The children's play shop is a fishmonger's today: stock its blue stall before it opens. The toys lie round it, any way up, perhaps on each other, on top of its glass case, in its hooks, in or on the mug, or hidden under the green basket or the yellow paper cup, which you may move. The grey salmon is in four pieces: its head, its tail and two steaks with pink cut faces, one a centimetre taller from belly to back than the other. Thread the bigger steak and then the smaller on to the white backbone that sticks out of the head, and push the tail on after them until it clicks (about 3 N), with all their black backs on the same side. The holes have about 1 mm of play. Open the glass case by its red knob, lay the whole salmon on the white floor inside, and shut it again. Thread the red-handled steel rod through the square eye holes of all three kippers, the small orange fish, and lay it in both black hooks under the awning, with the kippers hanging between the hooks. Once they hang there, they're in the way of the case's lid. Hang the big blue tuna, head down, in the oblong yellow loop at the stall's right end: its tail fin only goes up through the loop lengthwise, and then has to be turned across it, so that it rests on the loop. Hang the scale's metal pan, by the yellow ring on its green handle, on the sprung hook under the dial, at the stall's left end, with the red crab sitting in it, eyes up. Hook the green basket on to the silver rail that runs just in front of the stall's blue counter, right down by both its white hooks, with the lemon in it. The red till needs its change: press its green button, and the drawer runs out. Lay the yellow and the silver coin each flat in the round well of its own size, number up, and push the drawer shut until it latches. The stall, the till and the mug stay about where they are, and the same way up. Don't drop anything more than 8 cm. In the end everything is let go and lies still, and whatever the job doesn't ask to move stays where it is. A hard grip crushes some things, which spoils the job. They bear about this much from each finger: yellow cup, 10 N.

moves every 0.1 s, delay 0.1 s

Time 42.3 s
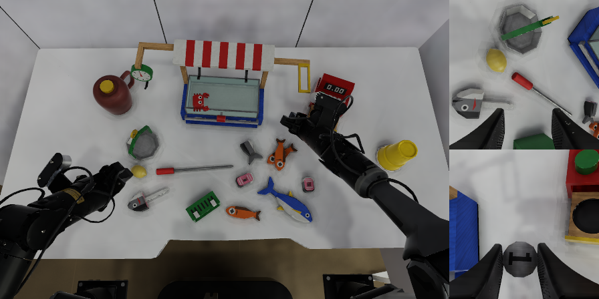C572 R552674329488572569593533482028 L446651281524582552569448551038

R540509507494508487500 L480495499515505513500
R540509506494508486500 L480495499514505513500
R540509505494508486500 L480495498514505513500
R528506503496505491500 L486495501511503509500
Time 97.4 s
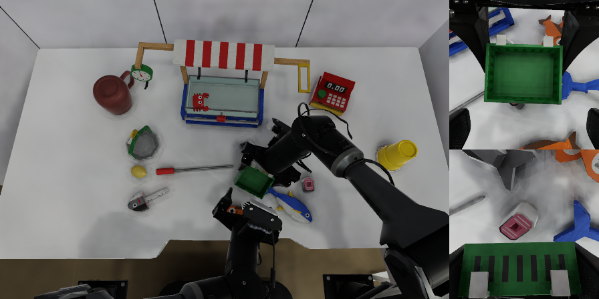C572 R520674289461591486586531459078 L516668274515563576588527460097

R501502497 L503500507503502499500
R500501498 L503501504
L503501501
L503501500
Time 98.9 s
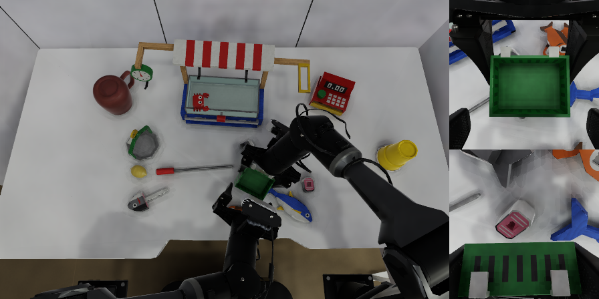C572 R520675288462591485587529460078 L517668276517561577587527459097

L503504505
L504508510
L504507509
L504506509
L504505508
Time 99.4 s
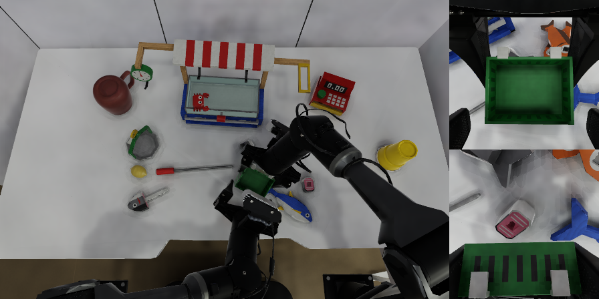C572 R520675288462591485587529460078 L517671279517561577587527459097

L504505508
L504505508
L503503505
L502502505
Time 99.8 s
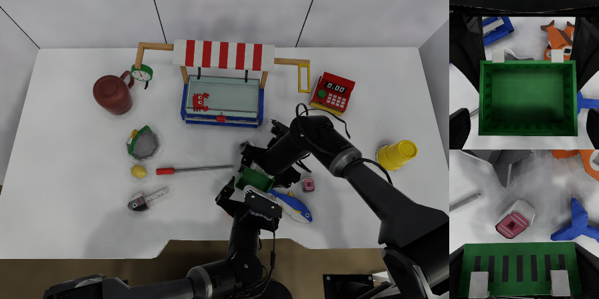C572 R520675288462591485587529460078 L518673281517561577587527459097

L502503505
L503504506
L502502505
L502500503
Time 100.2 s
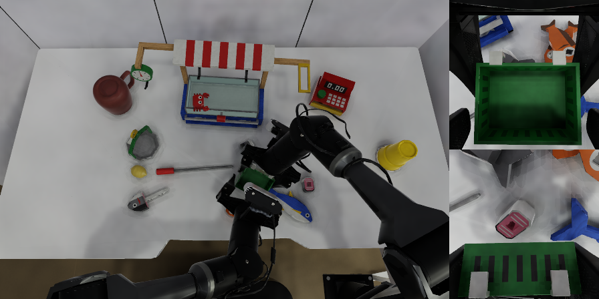C572 R520675288462591485587529460078 L519675283517561577587527459097

hold
hold
L501499500500500500495
L501499500500500500495
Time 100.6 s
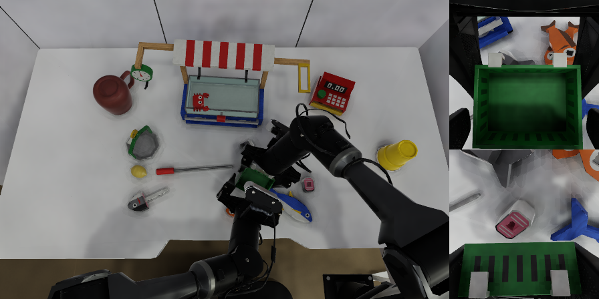C572 R520675288462591485587529460078 L519674283517561577587527459096

L500499500500500500490
L500500500500500500490
L500500500500500500490
L499500500500500500490
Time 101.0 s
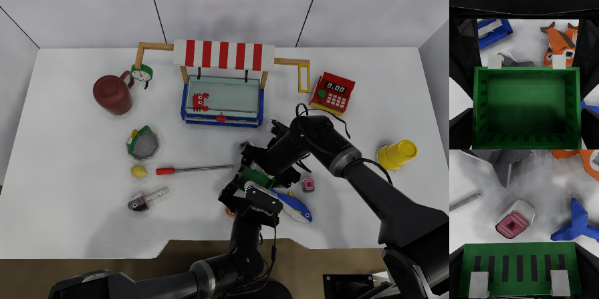C572 R520675288462591485587529460078 L519674283517561577587527459083

L500500500500500500490
L500500499500500500490
L500500499500500500490
L500500499500500500495
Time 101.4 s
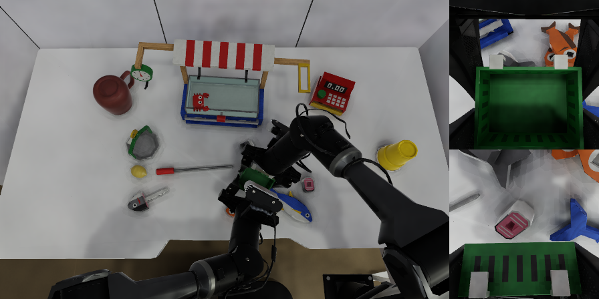C572 R520675288462591485587529460078 L519674284517561577587527459078

L500500499500500500495
L500500499500500500495
L500500499500500500505
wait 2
R500500500500500500514
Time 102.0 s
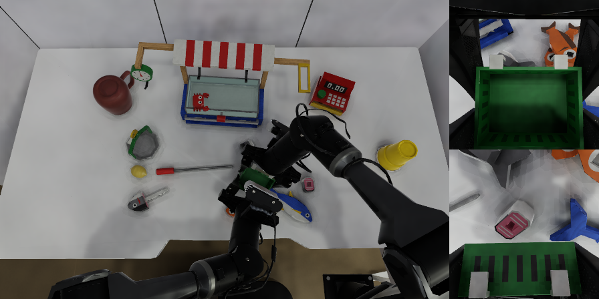C572 R520675288462591485587529460078 L519674284517561577587527459078

R500500500500500500512
R500500500500500500507
hold
hold
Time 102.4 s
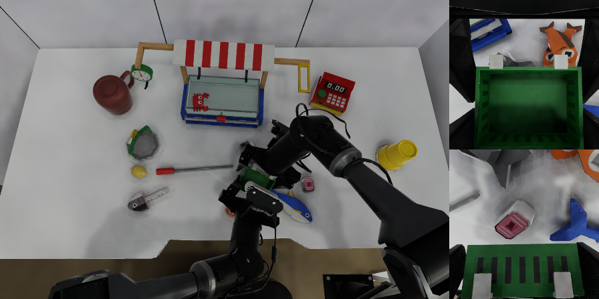C572 R520675288462591485587529460090 L519674283517561577587527459078

hold
R505489502
R510478504501501501500
R516470504505502501500
R522466504509503500500
R529467501514504498500
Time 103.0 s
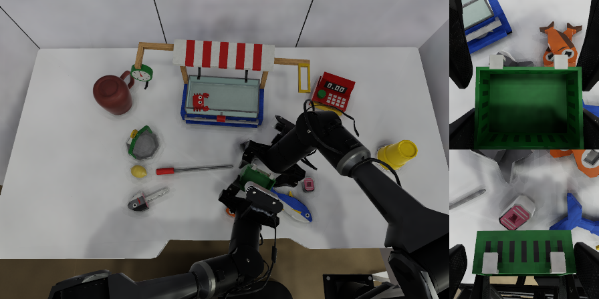C572 R523667289460591489586532460090 L519674283517561577587527459078

R536471497516504496500
R532481496513504495500
R534484497515505494500
R536483497518506494500
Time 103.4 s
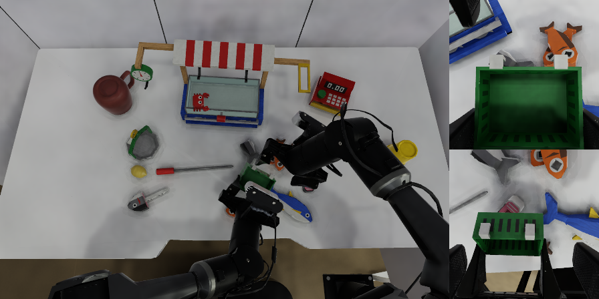C572 R532658287463593503585535461090 L519674283517561577587527459078

R530487498515505495500
R532487497516505494500 L488498506496497499500
R536488496518505493500 L476496510492494499500
R538489495520505493500 L466494514489492498500
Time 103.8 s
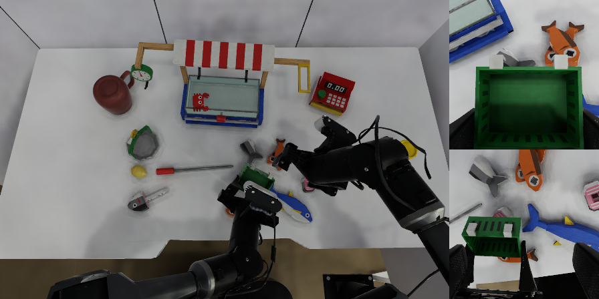C572 R542653285469593520585537463090 L516674284515563576589525461078

R536491496520505493500 L462493516487491498500
R530493498517504494500 L466494514488493498500
R530494498517504494500 L467497514488493497500
R532495497518504493500 L467499515487493497500
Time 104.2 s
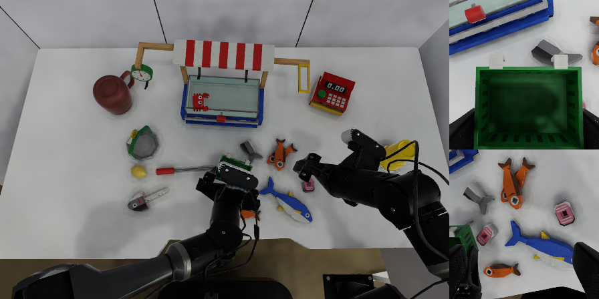C572 R551650283475589538586538467090 L503672290508573568593519469078

R528496497517504494500 L472499514488494497500
R530497497518504493500 L474500517487494497500
R533497497519504493500 L475500522486493496500
R527498498516503494500 L484498519490495495500
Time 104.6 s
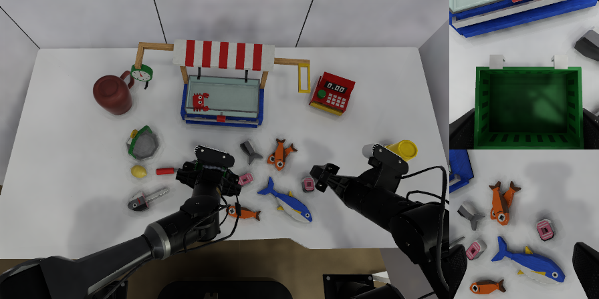C572 R561650281482582554587539470090 L491674295501582557597513478078

R528499498516502494500 L490497525490494494500
R528499497516501493500 L493498529491494494500
R528499497516501492500 L495500531491495494500
R517499499511500495500 L496504528492496496500
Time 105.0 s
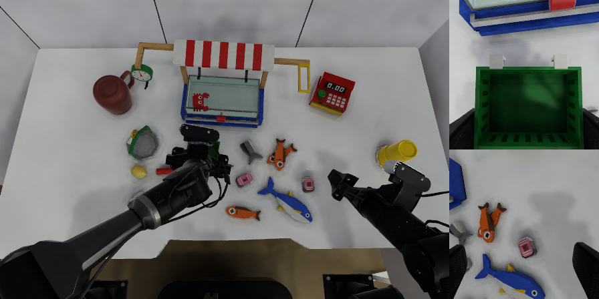C572 R570650279489574567588538473090 L486673304502588548599505486078

R508498501507500497500 L498505524494497497500
R503498502504500498500 L502504520496498497500
R502499502503500499500 L503502517497499497500
R502499502503500499500 L503501515498499498500
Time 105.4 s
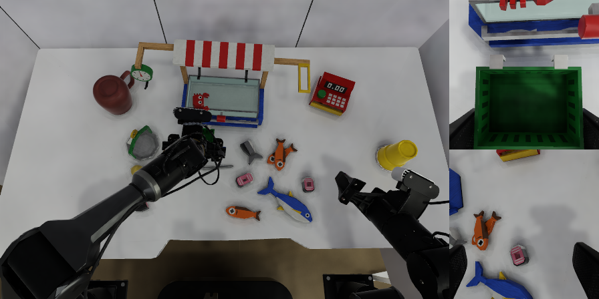C572 R571650279490571569589538474090 L485676311502591542600502491078

R501499502503499499500 L503500513498500498500
R501499501 L502500511499500498500
L502500511499500498500
L503499511499499498500
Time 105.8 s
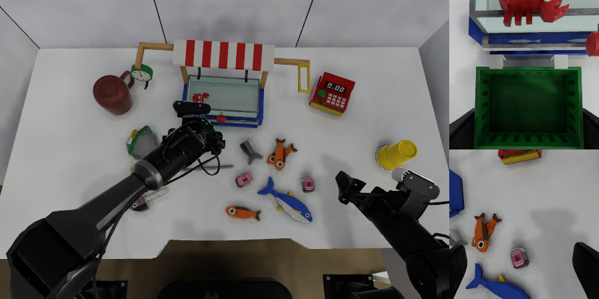C572 R572650280490570571589538475090 L484677314502592539600501492078

L503499510
L503498507
L503498505
L503498504
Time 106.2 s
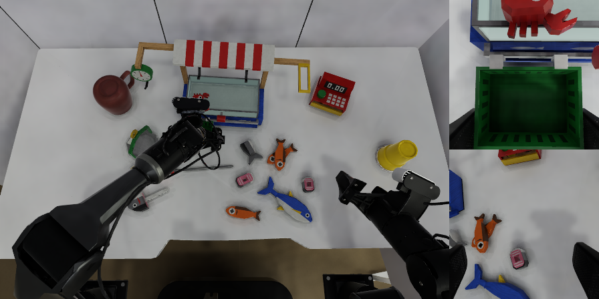C572 R572650280490570571589538476090 L484677316502593538600501494078

L504497504
L504497504
L504497503
L503498503
L502499502
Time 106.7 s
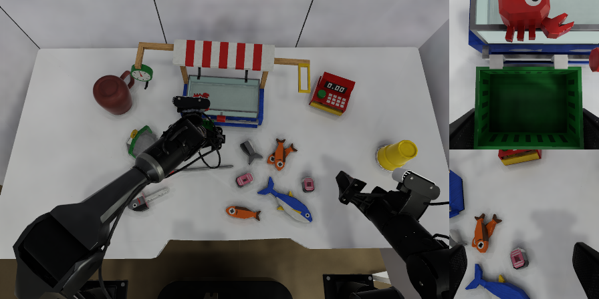C572 R572650280490569571589538476090 L484677316502592538600500493078

L501499502
L501499501
L502499501
hold
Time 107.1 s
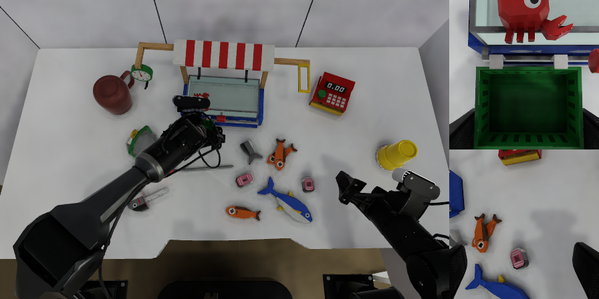C572 R572650280490569571589538476090 L485677316503592538600500493078

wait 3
L500504503
L500507506
L500509505
L499510503
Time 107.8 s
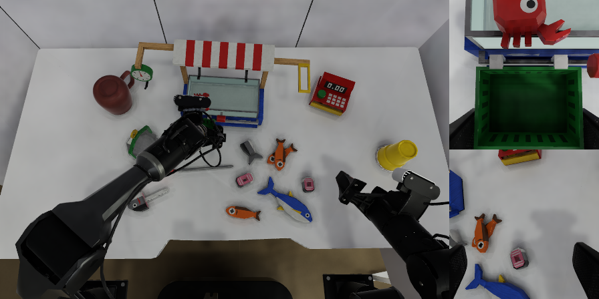C572 R572650280490569571589538476090 L485678318503592539600500493078

L499509501
L498510500
L497509499
L496510499
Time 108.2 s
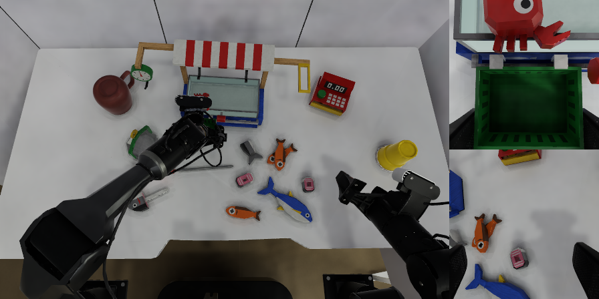C572 R572650280490569571589538476090 L486680318504592539600499492078

L496511499
L496509499
L496507499
L496504499
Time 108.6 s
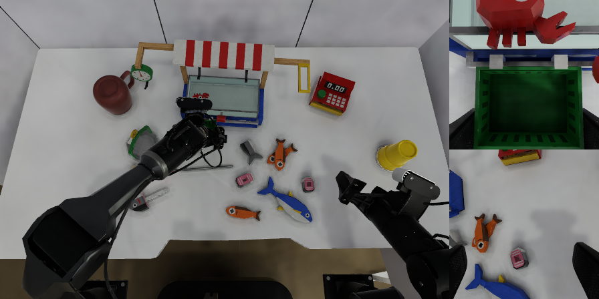C572 R572650280490569571589538476090 L486682318504592539600499492078

L496504499
L495504499
L495503499500499501514
L496503499500499500512
L497502499500499500507
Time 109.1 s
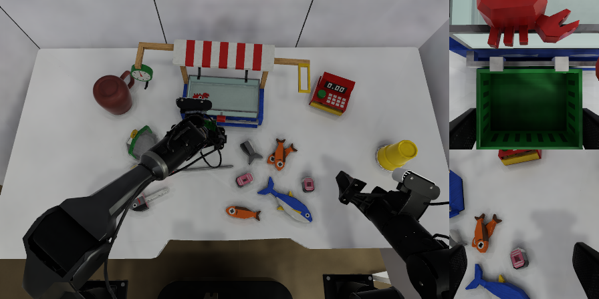C572 R572650280490569571589538476090 L485683318504592539600499493089

hold
hold
hold
hold
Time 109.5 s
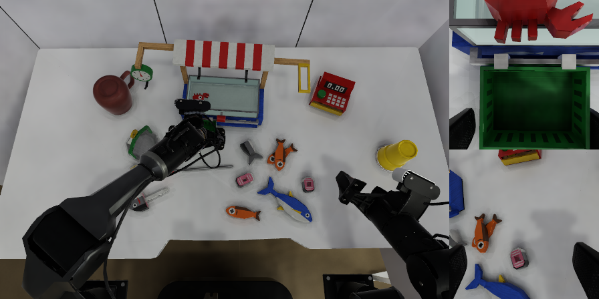C572 R572650280490569571589538476090 L485683318504592539600499493089

hold
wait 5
L500489494
L499478489
L494473484499496500500
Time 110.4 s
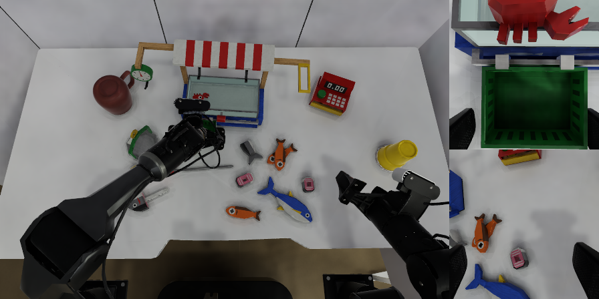C572 R572650280490569571589538476090 L485680318504591540600498493089

L490475481497492500500
L482482477496484500500
L476486475496479499500
L473489475496476499495
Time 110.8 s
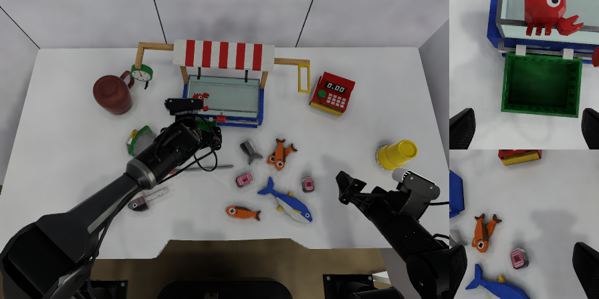C572 R572650280490569571589538476090 L481672312500592539600497507089

L472490477496475499495
L472492479496475499490
L472494480496475499490
L472498482496475499490
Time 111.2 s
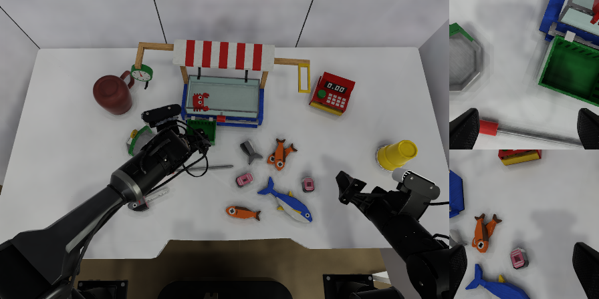C572 R572650280490569571589538476090 L473668305493593536594494534077

L471500483496474499490
L470503485496474500490
L470505485495474500490
L470509486495474500490
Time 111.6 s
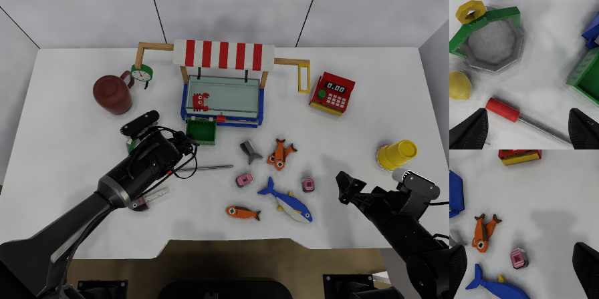C572 R572650280490569571589538476090 L465668300486594530581494559063

L469511486495474499490
L471514486495475499490
L474515487495478499490
L479513489495482500490
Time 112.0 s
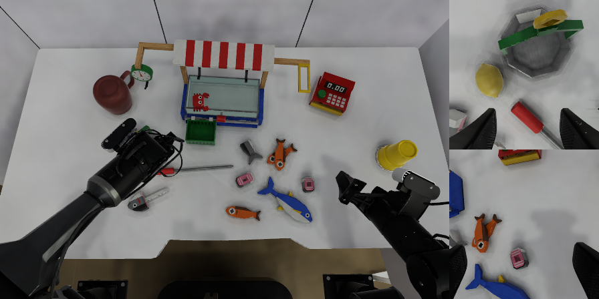C572 R572650280490569571589538476090 L456671297480595523562495578048

L483512491496486500494
L486510492496488500500
L488510492496490500500
L490509493497492500500
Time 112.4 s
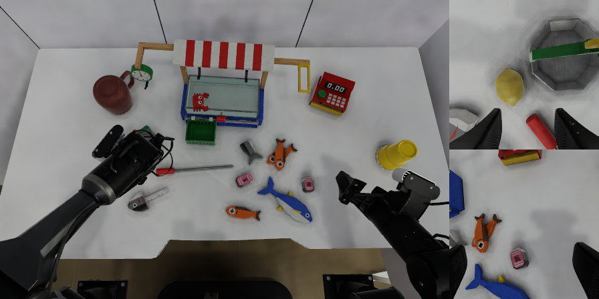C572 R572650280490569571589538476090 L451674295478596518551496586043

L491509493497493500500
L492508494497493500500
L493507495497493499500
L494507496497494499500
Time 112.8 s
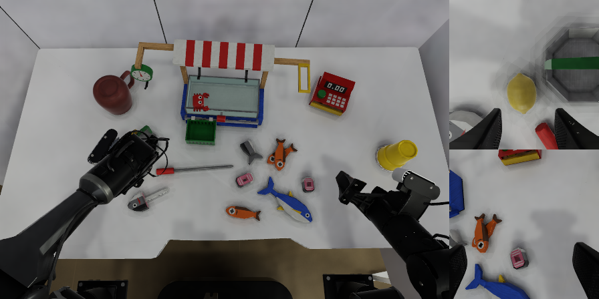C572 R572650280490569571589538476090 L448676294476596515545498589043

L496506496498496500500
L498505497
L499504497
L499503498
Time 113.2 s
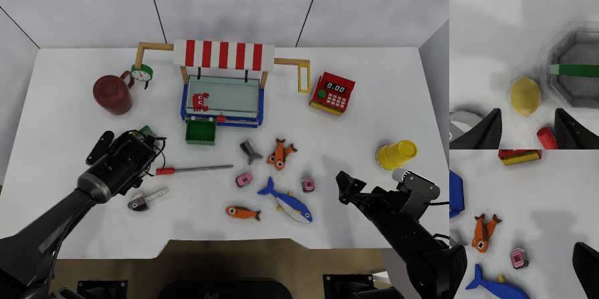C572 R572650280490569571589538476090 L448676294477596514542497591043

L499503497
L499503497
L499503498
L499502498
L499502498
L500501498
L499501499
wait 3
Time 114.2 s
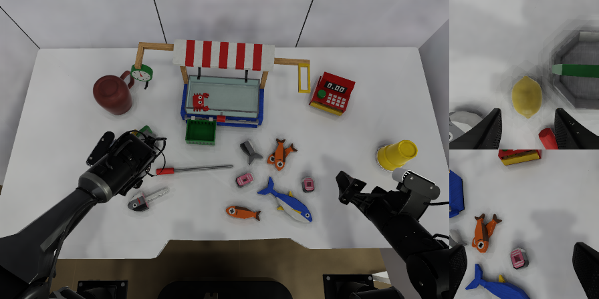C572 R572650280490569571589538476090 L447677293476596512542499591043

hold
L498508501
L496515503500498500500
L497515503
L498514505
L498512505
